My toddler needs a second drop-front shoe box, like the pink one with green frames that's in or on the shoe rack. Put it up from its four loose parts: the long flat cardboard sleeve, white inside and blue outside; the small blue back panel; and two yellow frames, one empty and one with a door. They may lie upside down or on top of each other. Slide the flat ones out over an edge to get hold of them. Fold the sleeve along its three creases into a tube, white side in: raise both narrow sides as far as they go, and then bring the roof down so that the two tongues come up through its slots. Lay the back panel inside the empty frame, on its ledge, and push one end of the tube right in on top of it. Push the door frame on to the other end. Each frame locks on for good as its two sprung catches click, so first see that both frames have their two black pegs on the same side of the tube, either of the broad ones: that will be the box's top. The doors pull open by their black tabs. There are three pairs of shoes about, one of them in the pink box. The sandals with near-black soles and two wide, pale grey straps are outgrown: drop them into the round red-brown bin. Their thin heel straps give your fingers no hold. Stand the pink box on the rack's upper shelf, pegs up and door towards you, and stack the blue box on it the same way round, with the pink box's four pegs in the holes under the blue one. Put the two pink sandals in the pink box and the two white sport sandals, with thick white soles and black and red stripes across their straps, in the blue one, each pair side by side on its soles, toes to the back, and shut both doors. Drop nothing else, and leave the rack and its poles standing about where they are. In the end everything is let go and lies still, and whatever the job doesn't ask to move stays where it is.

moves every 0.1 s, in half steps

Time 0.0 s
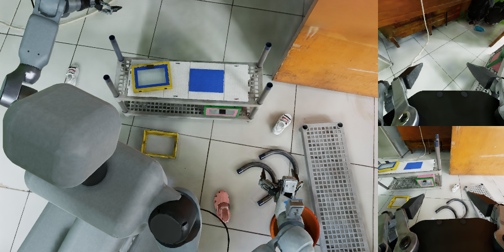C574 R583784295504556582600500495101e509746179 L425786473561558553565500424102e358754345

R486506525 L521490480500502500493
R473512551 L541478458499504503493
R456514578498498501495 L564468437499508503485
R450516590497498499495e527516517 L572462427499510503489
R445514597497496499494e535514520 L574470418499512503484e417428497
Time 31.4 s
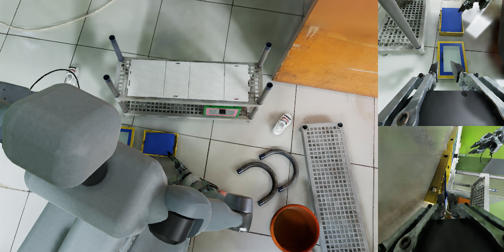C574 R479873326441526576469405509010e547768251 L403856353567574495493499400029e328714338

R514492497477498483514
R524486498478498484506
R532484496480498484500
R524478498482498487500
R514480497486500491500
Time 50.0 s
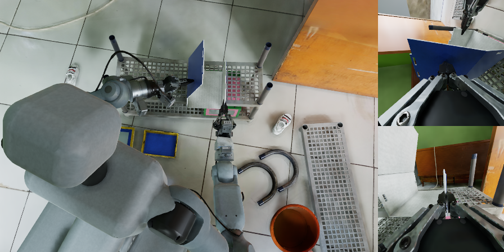C574 R539804367502500600600500498004e541761212 L509773373588535533468594487000e360769320

L539478504497502511500
L540484503498502513500
L539496504496502514500
L535504506496502514500
L532514508496502514500
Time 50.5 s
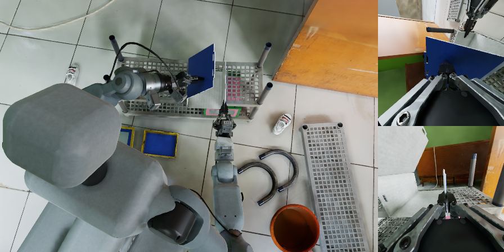C574 R539804367502500600600500498004e540762211 L519771373584546530457589485000e375772330

Re486508499 L532518508496502514500
Re483508498 L529524507494500514500
L526526506494500514500
L524528507494502514500e539492531
L525530509496502514500e539492531
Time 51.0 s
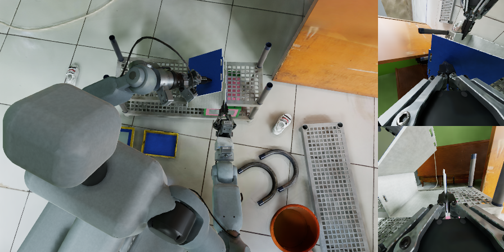C574 R540804367502500600600500498004e538763211 L526776374578557526446582482000e387772338

L524532510496500514500
L520536508494500514500
L517536507494500514500
Re486508499 L515538508495500516500
Re483508498 L513538507497500515500
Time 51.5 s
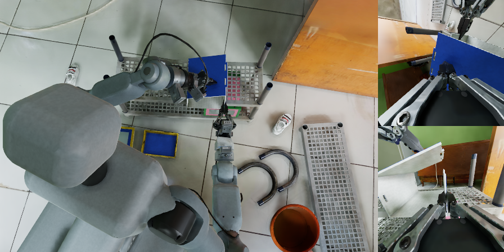C574 R539804367502500600600500498004e537764211 L531784375571567523437575479000e396770343

L511534508498500513500e519482531
L506528506496500509500e507480530
L502524508498500508500
L502522508498500508500
L500520504497500506500
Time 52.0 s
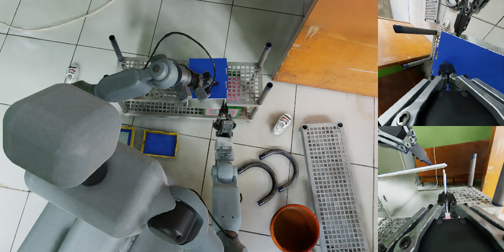C574 R540804367502500600600500498004e535764210 L533789376566572521432569478000e400767348

L500516504498500505500e500484521
L499518503e497482524
Re486506499 L498514505500500504500
Re486508499 L497514504
L497512504
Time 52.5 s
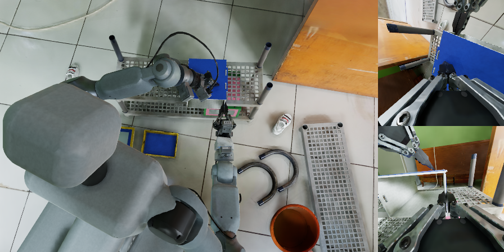C574 R539804367502500600600500498004e534765210 L534792376564574520430567478000e400765351

L496510502
L496508502e495494507
L496506502e496494509
L496506502
L496506502
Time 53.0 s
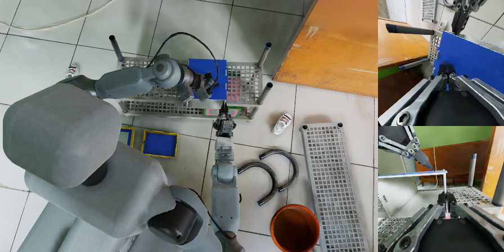C574 R540804367502500600600500498004e534765210 L534792376565574520430568478000e399764352

L496506502
L496506502
L496506502
L496506502
L496504502
L496504502
L496504502
L496504502
L496504502
L487488498
L477472494
L459458483495498498500
L449446473490494494500
L432456462485490492500e431490498
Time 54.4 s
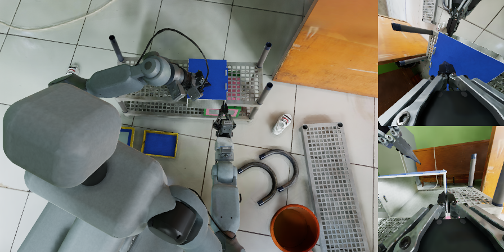C574 R540804367502500600600500498004e534765210 L523786373564575518431566470000e391763351

L424464450479488491500e415488493
Re487506500 L416476452476486490500
Re486508499 L415486450476486488500
R498494492 L408506456474486489500
R498488483 L410518459474488489500
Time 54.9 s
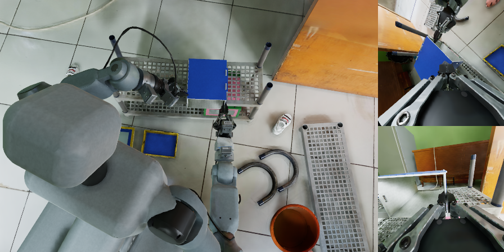C574 R539803366502499600600500498004e532764208 L501785361568573509441561447000e367761341

R483474464497496499497 L410532467474486489500
R470464448495494498497 L412542470473486492500
R452456435491490500497 L410548471474486494500e394454420
R437452429489486501497 L412548475475486491500e400442422
R430452424487484500497 L412552475474488494500
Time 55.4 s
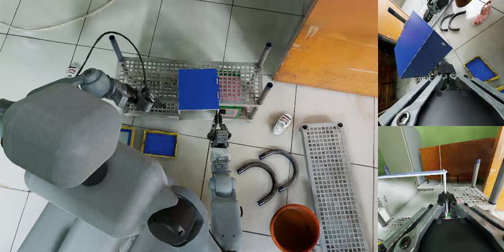C574 R530795351495507600600500505004e538750195 L479796353573568499453550428000e340752321

R429454422484484500497e516410432 L409556478474486494500
R432468423479484500497e519406442 L411558482476484493500
R436482423476484497497 L407564479475486495500
R451512433469484496497 L410566480475486495500
R458536443463484495497 L411566486475484495500
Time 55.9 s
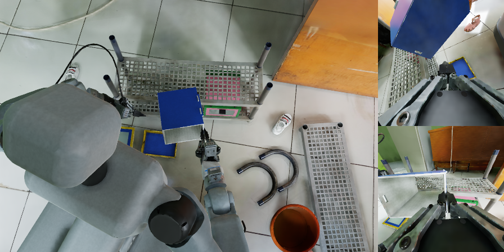C574 R516793332482531593598500519004e545728185 L457810348578562493465535413000e326737306

R473554458460488494497 L412568484474484494500
R480564467460490494497e523486513 L412568488477484494500
R485564481460494492497e511516517 L412572488475482495500
R483558489460496494497 L415572489475482495500
R475544500463500495497 L414572487475484495500
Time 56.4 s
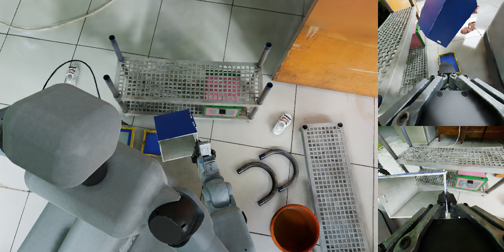C574 R512809325480562576597502524004e551726188 L439825344583555491478518404000e323732298

R472540506464504496497 L415572489477484494500
R464530513465508498497 L426564489480486497500
R462524518467508497497 L436556491483488498500
R458516523470510498497e634500675 L458534498489492497500
R472522515466508491497e628486702 L470526498492494498500
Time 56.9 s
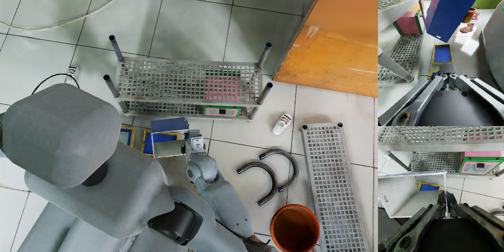C574 R503818327487584552599508513004e560742213 L421839341586550491489501401000e324735295

R465524514464508492497e575512696 L489510501
R467522520463510490497e533532684 L499504503
R467516527466510491497 L505496504e507510487
R467516527469510494497 L504496503e506510486
R468520526470512495497e469532630 L503496505
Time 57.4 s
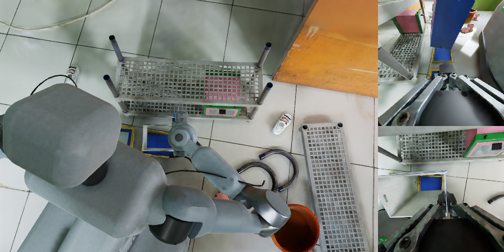C574 R493823331495597523600506500004e564751252 L420841341586550491490500401000e325737293

R469522523468514495497e471514633
R476528527468512492497
R475536525469512494497
R488540516482508496497e492472583
R507540512495502496497 Le505508488
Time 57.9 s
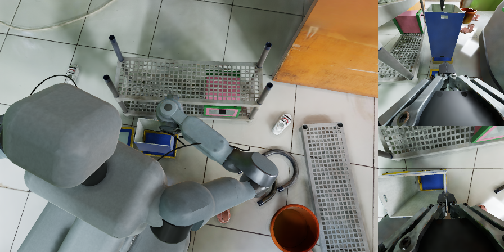C574 R486830335499600502599501490004e559750279 L420840341586550491490500401000e325737293

R509534500 Le506510486
R501524497e508478523
R499512498e510476522
R505504502
R502502499
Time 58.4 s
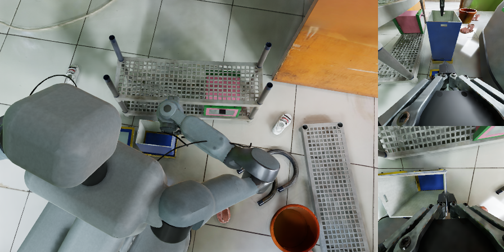C574 R486834335499600501599501490004e560747282 L420840341586550491490500400000e326738291

R502502499
hold
R502506499497500499497
R502512499
R503512501e509472525
R502512499e514462531
R508510502
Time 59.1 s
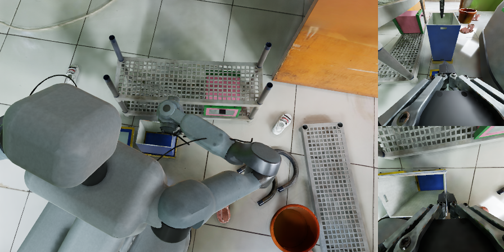C574 R486836335499600500599501490004e561744286 L420840341586550491490500401000e326738291

R504512500
R502512499e506472524
R499508498e506472524
R505502502
hold
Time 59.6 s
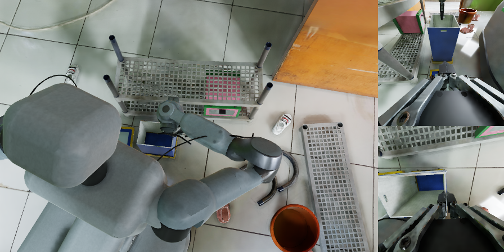C574 R487838335500600500599500490004e562740289 L420840341586550491490500401000e326738291

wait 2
R500502500 L521490498498500496500
R499502498 L543478495499500494500
Re505470522 L564466493501500488500
Re506462528 L574460494501500488500
L579460494499500489500
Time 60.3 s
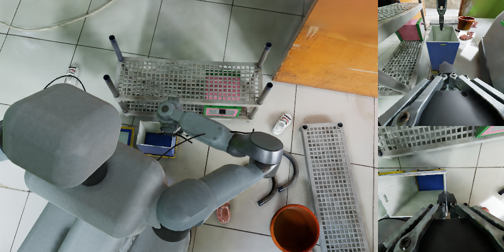C574 R486838335499600500599501490004e562736292 L432834339589544491490499400000e328741290

L580460496501500488500
L577470495501500488500
Re502476517 L572478495500500491500
Re502472521 L562492497501500493500
R504498503 L555504498
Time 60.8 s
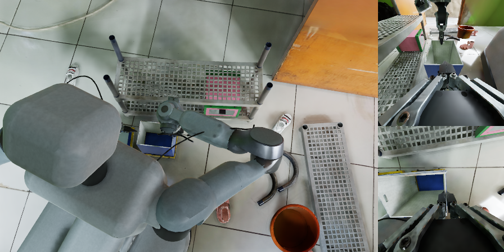C574 R486838335500600500599500490004e562732295 L449830337592537490490500401000e332747289

L538512500
L524510503
Re501486511 L514510504
Re500482513 L510508502
L506504503
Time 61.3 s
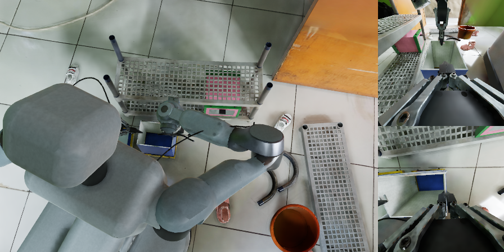C574 R487838335500600500599500490004e562730297 L454832337592537490490500401000e335752289

L504502503
L502500504
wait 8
R498502501 L500504500
R498504501 L500508500
R500508500 L500510500
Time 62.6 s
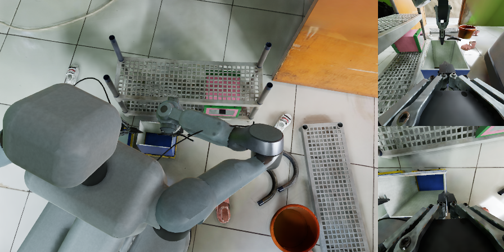C574 R486838335499600500600501490004e562730297 L454833337592537491490500400000e336752289

R502510499 L500508500
R502512499 L500508500
R501512497 L497512499
R499512498 L496514497
R498514496e497498506 L495516496
